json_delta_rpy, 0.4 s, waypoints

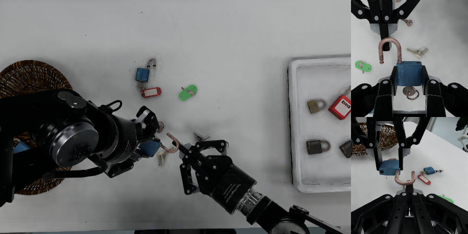R 324 11 109, 59 73 -35, 80 -57 16, 0. L 322 70 118, -6 -34 -94, -81 57 -16, 35. Camera 311 5 703, 12 2 -99, 1 -100 -2

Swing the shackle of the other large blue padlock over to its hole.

{"right": {"position": {"x": -2.9, "y": 15.9, "z": 37.4}, "rotation": {"roll": 0.4, "pitch": -0.5, "yaw": -0.1}}, "left": {"grip": 0.00}}
